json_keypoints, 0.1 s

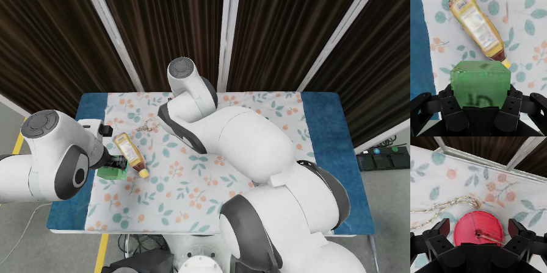R 684 152 72, 21 8 -97, 37 -93 1, 85. L 369 338 165, 0 0 -100, 13 -99 1, 59. Camera 231 -10 864, 38 8 -92, 15 -99 -3
{"right": {"points": [658.7, 142.3, 188.8, 664.7, 200.6, 71.6, 703.7, 103.2, 72.2]}, "left": {"points": [368.1, 338.3, 285.2, 373.8, 298.7, 165.5, 363.5, 376.9, 165.0]}}

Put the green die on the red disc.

{"right": {"points": [676.1, 148.3, 171.6, 683.1, 207.5, 55.0, 721.8, 109.9, 55.0]}, "left": {"points": [368.1, 338.4, 285.2, 371.2, 318.6, 165.3, 366.1, 357.1, 165.1]}}
